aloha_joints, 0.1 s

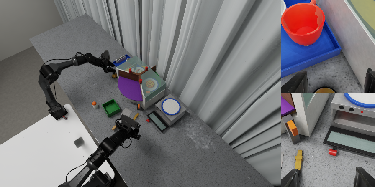R joints 7 60 -60 9 41 -8, 307 -228 206, 77 24 -59, 30 -95 0, 49. L joints 3 104 -82 -43 39 51, 489 262 107, 65 -37 -66, -43 -90 9, 56. Camera 111 -516 1065, 34 41 -84, 77 -64 0
[0.057, 1.821, -1.430, -0.746, 0.672, 0.884, 0.56, 0.120, 1.040, -1.056, 0.164, 0.717, -0.146, 0.49]

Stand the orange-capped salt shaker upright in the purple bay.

[0.008, 1.701, -1.277, -0.580, 0.590, 0.694, 0.56, 0.120, 1.040, -1.056, 0.164, 0.717, -0.146, 0.50]
